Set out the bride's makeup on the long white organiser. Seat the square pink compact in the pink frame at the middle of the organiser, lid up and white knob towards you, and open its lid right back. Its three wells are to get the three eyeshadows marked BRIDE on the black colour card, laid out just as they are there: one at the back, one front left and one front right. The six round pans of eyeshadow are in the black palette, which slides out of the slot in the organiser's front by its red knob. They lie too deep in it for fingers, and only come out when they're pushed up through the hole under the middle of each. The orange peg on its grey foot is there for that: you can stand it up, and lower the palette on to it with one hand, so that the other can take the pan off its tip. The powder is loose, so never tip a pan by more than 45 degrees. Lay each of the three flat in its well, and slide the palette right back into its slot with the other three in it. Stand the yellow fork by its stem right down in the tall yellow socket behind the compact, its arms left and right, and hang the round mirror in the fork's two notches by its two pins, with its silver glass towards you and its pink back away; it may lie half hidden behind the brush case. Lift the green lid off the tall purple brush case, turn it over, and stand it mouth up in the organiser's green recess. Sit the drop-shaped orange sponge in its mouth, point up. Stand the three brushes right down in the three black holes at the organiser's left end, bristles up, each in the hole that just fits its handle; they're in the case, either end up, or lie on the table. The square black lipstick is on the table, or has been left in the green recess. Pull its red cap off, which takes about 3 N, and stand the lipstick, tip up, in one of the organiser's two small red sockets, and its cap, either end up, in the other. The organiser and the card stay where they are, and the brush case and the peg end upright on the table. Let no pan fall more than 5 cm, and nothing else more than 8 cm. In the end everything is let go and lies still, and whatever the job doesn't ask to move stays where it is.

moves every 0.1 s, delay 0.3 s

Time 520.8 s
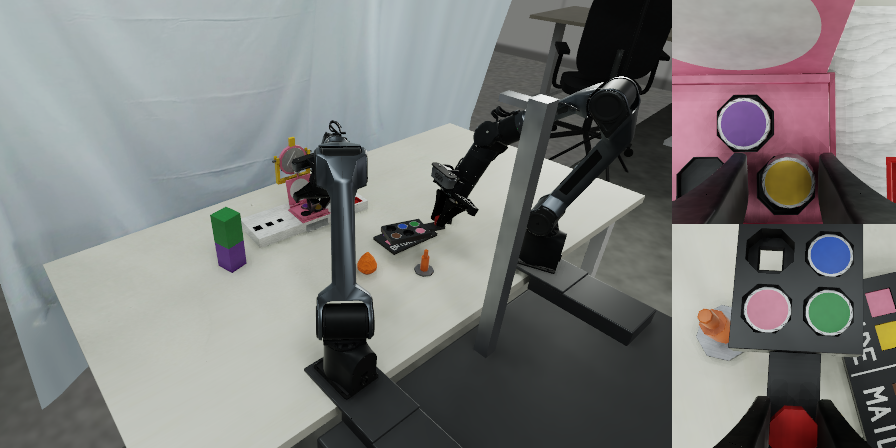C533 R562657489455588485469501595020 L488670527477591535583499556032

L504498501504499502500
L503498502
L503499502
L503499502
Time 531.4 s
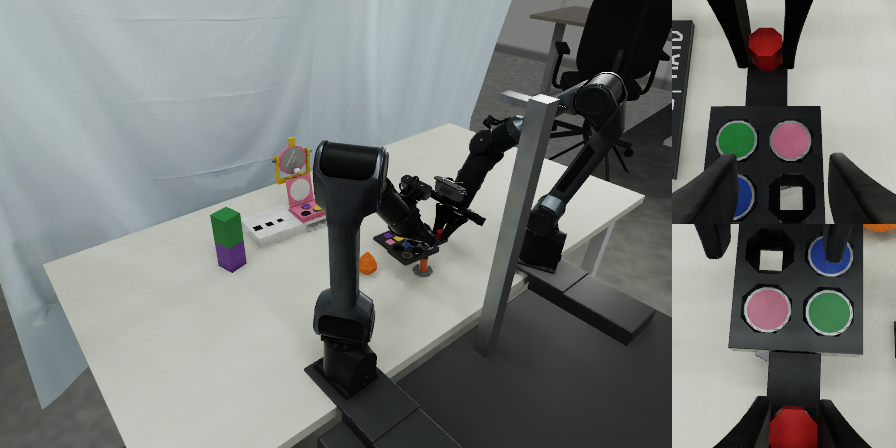C533 R562662481459586470445502583020 L549656468552577535556500417042

R498496502
R498496502
R497495502
R497495502
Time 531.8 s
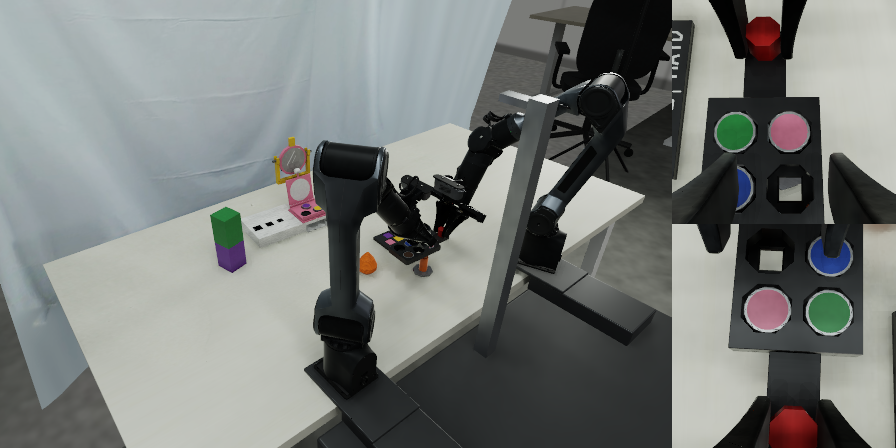C533 R563661481462588473445502583020 L549656468552577535556500417042

R497496502
R498498501
hold
hold
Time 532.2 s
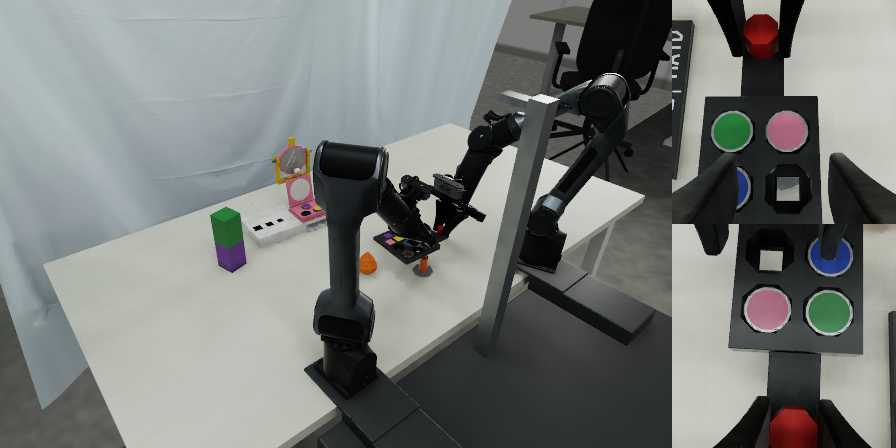C533 R563660482462589473444501583020 L549656468552577535556500417042

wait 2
R499500501
R498500500
R499502499
R500504499
R500505500
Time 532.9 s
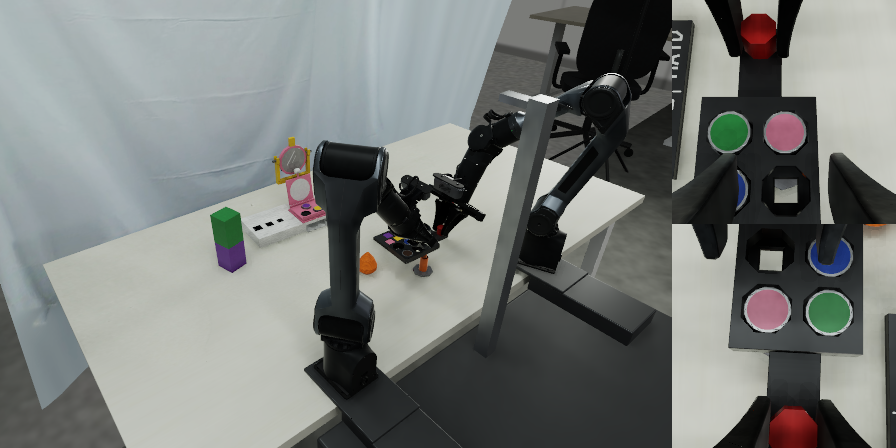C533 R562660482461588474444500583020 L549656468552577535556500417042

R501506499
R502508498
R503509497
R503510497497500498490
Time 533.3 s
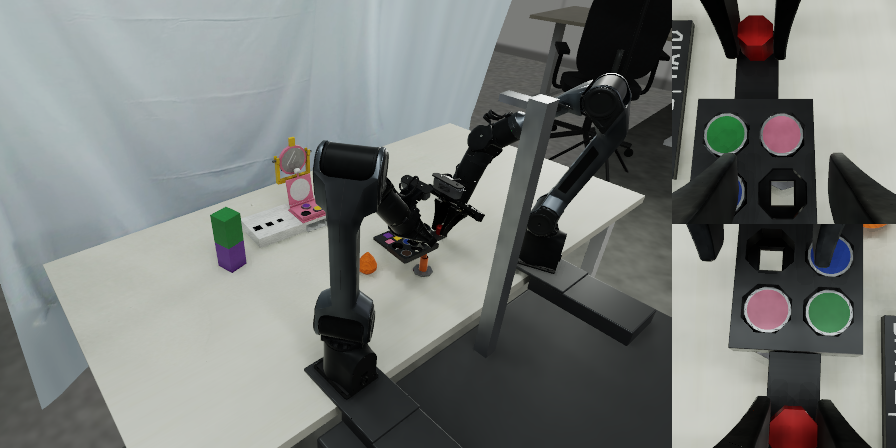C533 R562660482461589475444499583020 L549656468552577535556500417042

R503510496497500498490
R503512496497500498490
R502513497
R502511497
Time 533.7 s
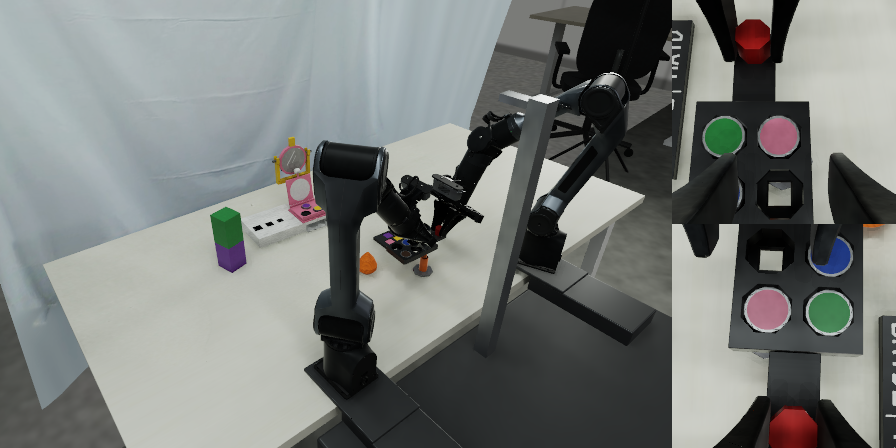C533 R561661482460588475444498583020 L549656468552577535556500417042

R503512497
R502513497
R502511497
R503508496
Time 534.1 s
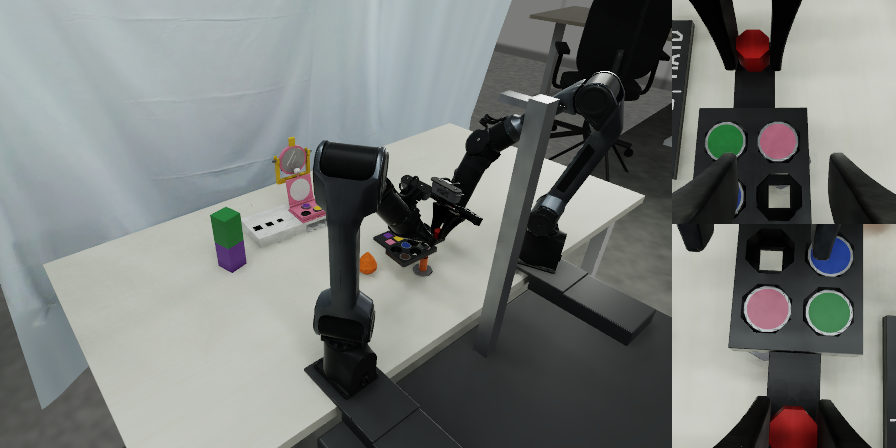C533 R561663482460588475443498582020 L549656468552577535556500417042

R503506496
R504506496
R504506496
R504506496498501498490
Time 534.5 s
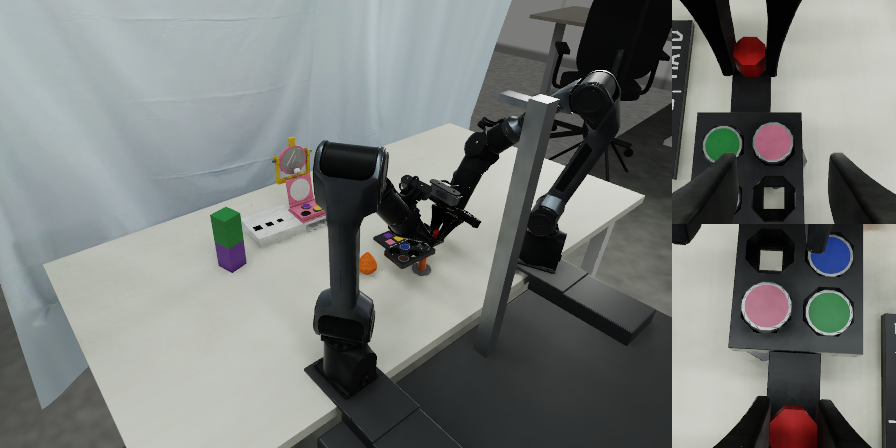C533 R560664483460588475444498583020 L549656468552577535556500417042

R503505497
R502503498
R502502498
R501501498
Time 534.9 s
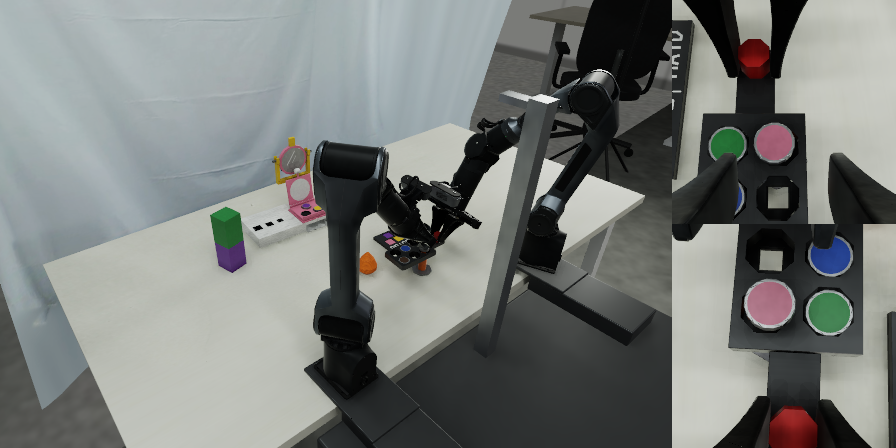C533 R561665482461588475444499583020 L549656468552577535556500417042

hold
hold
hold
hold
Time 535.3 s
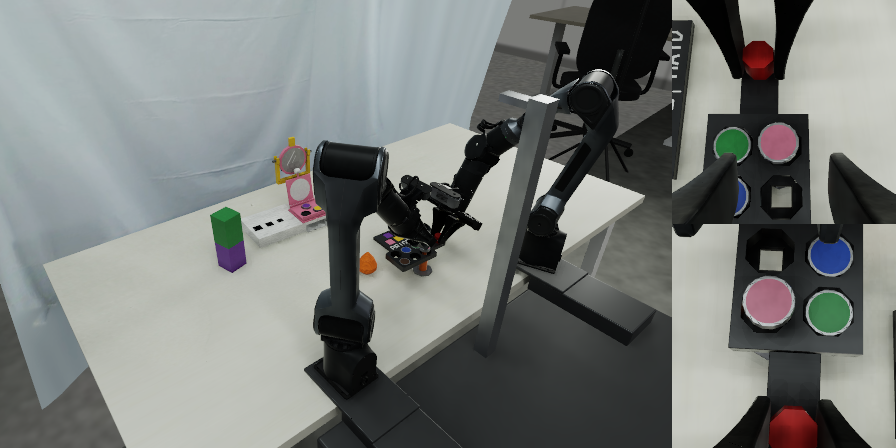C533 R561666482461589474444500583020 L549656468552577535556500417042

L503509505499498500500
L506518510499497499500
L509519511
L509516510501500500500
L509511506
L508508505502502500500
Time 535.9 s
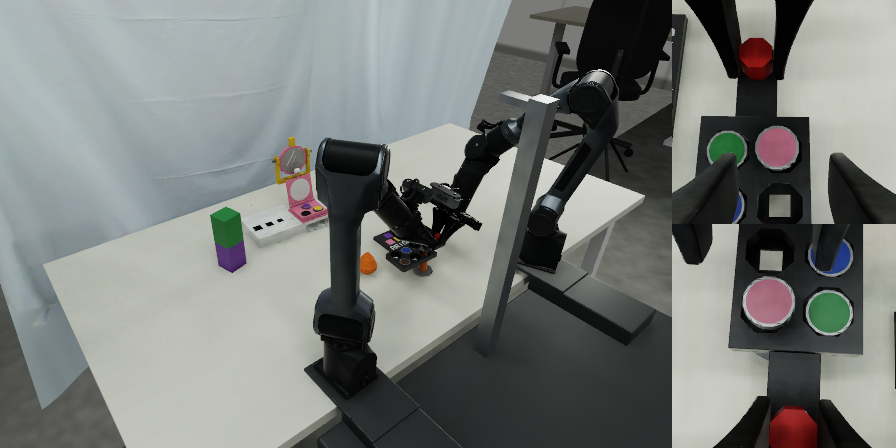C533 R561666482461589474444500583020 L551659469553578534557498418042

L504503504
L501501503
L500500502
hold
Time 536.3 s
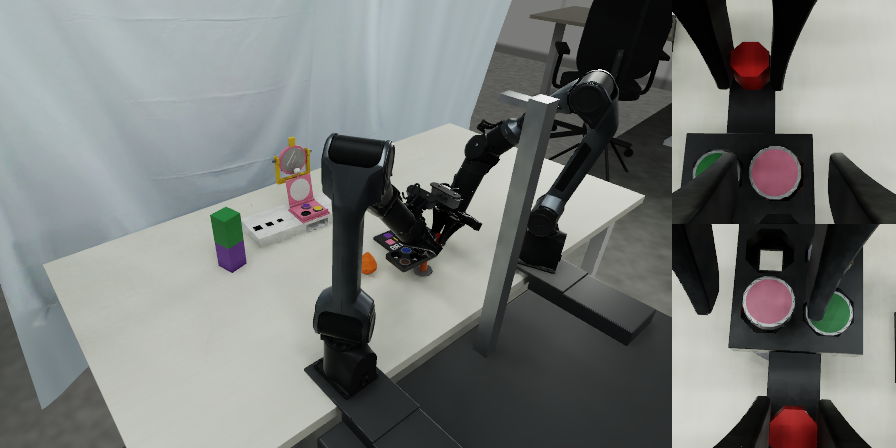C533 R561666481461589474444500583020 L554663471553578534556498417042

hold
hold
L499500501500500501473
L500500501500500501473
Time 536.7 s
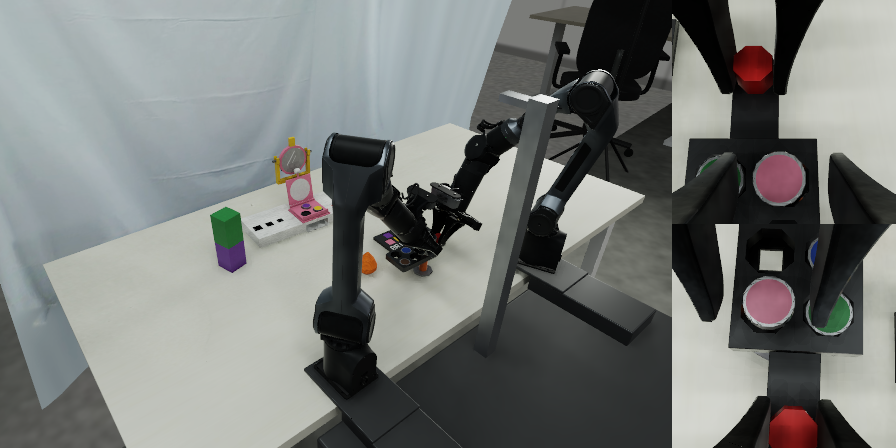C533 R561666481461589474444500583020 L554664472553577535556499417042

L500500500500500500485
L500500500500500500493
L499500500500500500493
L499500500500499500493
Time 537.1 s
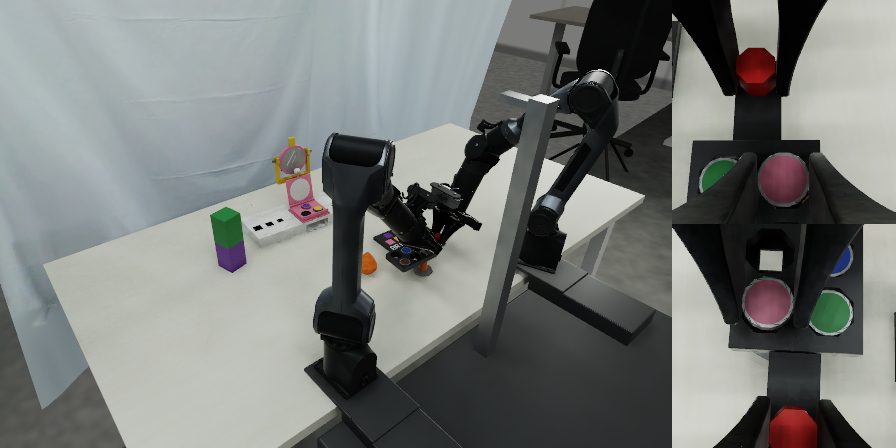C533 R561666481461589474444500583020 L554664472553577535556500417023

hold
hold
hold
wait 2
L500492499500501500490
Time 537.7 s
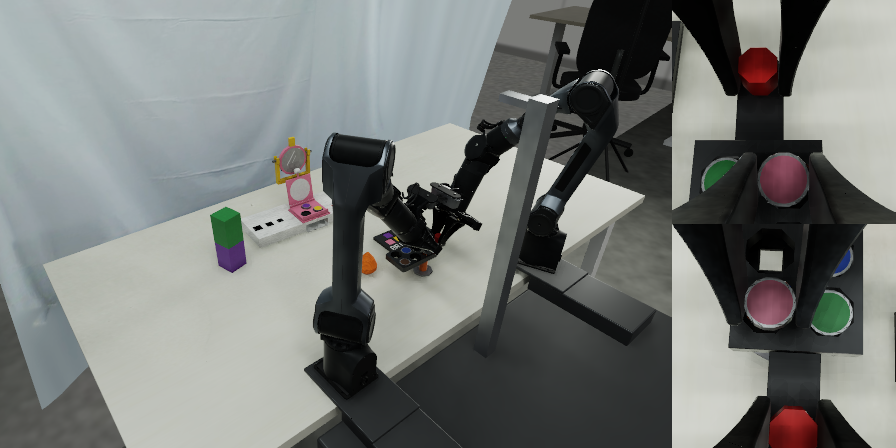C533 R561666481461589474444500583020 L554664472552577536556500417023

R500500501 L501484499501502500490
L500479500
L499476501
L497477503500499499490
L494479505499497500490
L490482509497494500490
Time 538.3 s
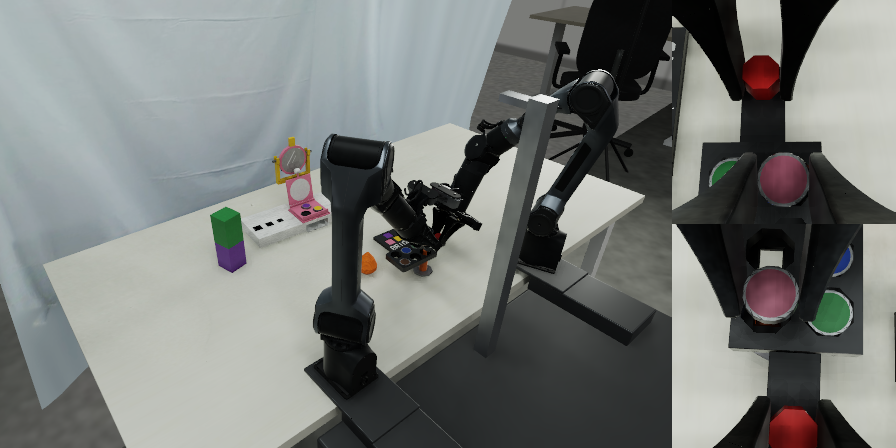C533 R561666481461589474444500583020 L554660472552578536556501417023

L488484511496492501490
L483487516494489502490
L478489520493486503490
R498487499500498501490 L471493526492481503490
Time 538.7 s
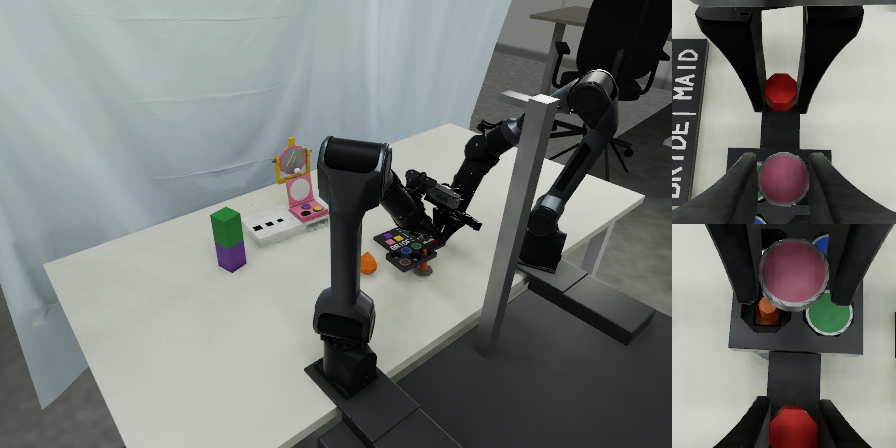C533 R561666481461589474444500583020 L552655474550578537559500419023

R496474497500496501490 L466498530490477503490
R496464499501498499490 L462502532489475503490
R498460502502501497490 L460504533490474503490
R502470505502510492490 L452506536491471504490
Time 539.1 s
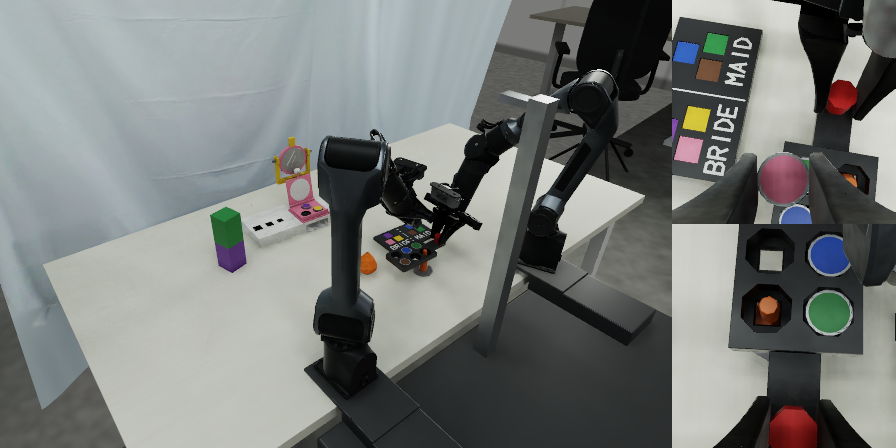C533 R561664481462589474444500583020 L545651482542582539572496431023

R506481507502518487490 L446507539492467505490
R506492510502525484490 L435508543493461505490
R504498513503529484490 L428509545495457505490
R497501517506532486490 L422509544498455505490
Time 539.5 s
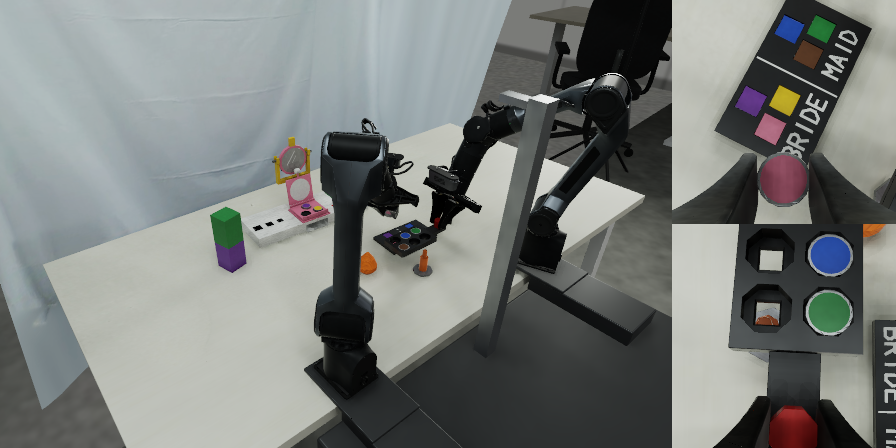C533 R561655482466591476448503585020 L532653493526588541590493456023

R492503519507534487490 L420510542500455505490
R482504521509536490490 L420510537503456505490
R475504522511537493490 L422510533505458504490
R463504522512537498490 L436513525506465503490
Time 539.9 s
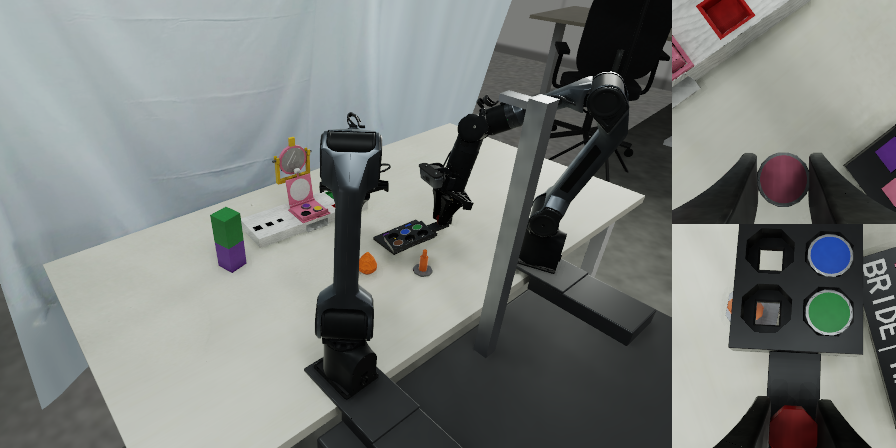C533 R562655485478597487478508597020 L510657509501590543600498503023

R454503522514537503490 L448515519507471501490
R442503517514536508490 L468515510505482501490
R434504513514535512490 L483513507504490501490
R427506505512533516490 L492506505503497501490
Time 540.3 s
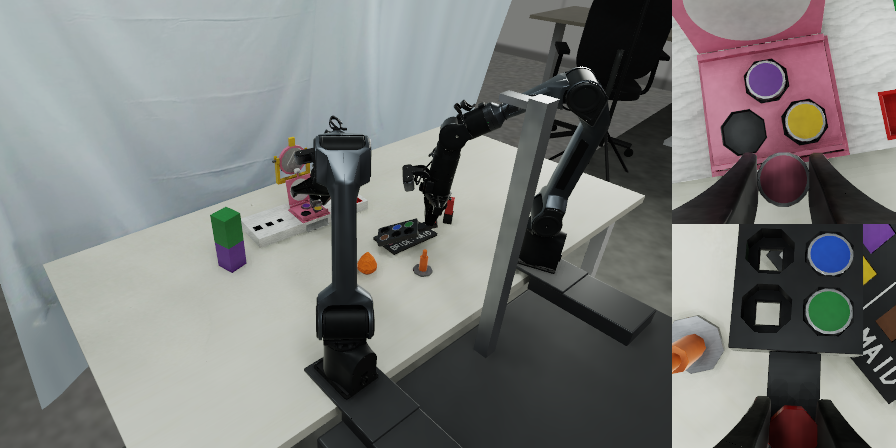C533 R556658491489599504520498598020 L487662519478588541589501546023

R423508499511532519490 L495502503
R425511493509527521490 L496500502
R429513489507524522490 L497499502
R441514487504518520490 L497499502
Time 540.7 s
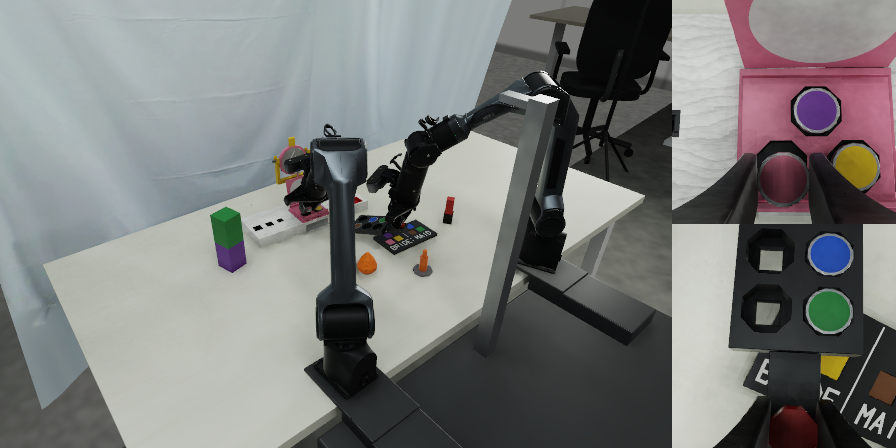C533 R536662494487596524557487581020 L482666520473587541583499556023

R449515485502515518490 L497499501
R464513492501509513490 L497499501
R474510499501505509490 L498499501
R482505505501501505490
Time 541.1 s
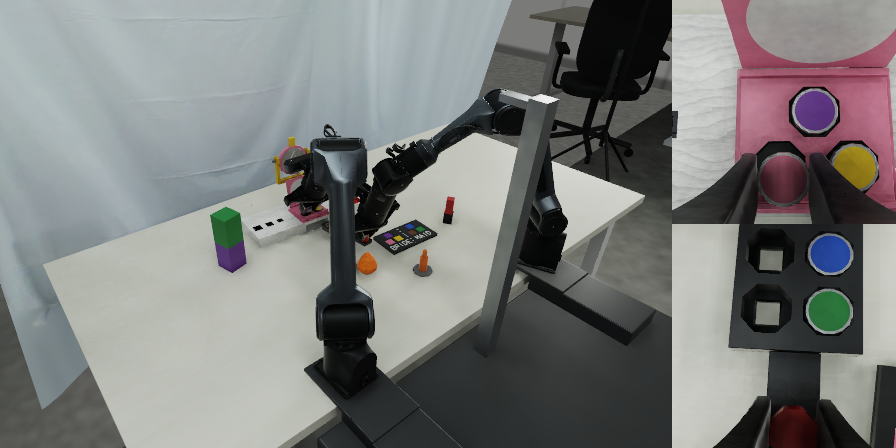C533 R517670490479591536579494561020 L482666520473587541583499556023

R486502510501500504490
R489498509501499503490
R491497507501499503490
R493496504501498502490
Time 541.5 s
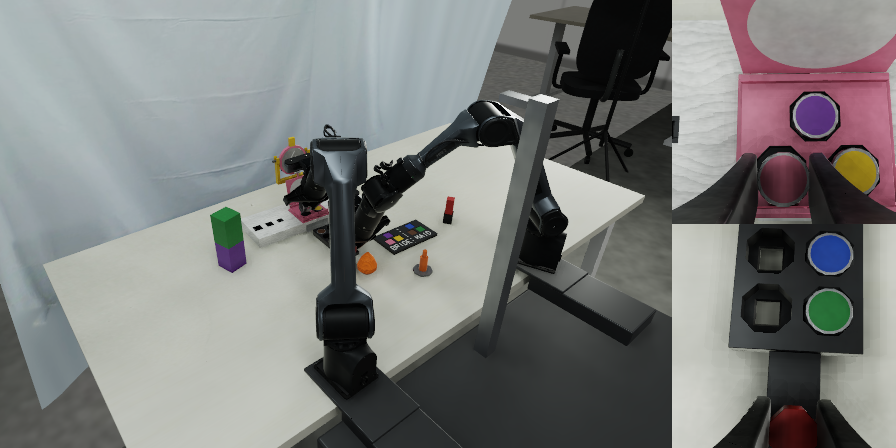C533 R510676488475589538584500555020 L481666521472587542583499556023

R494496503
R494496503
R494496503
R494496502
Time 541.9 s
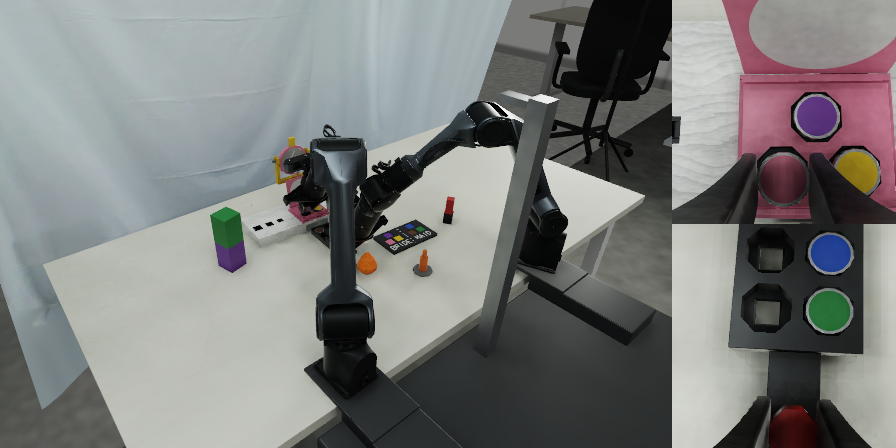C533 R509676490475589538584500555020 L481666521472586542583499556023

R495496502
R496497502
R496497501
R496497501
R496497501
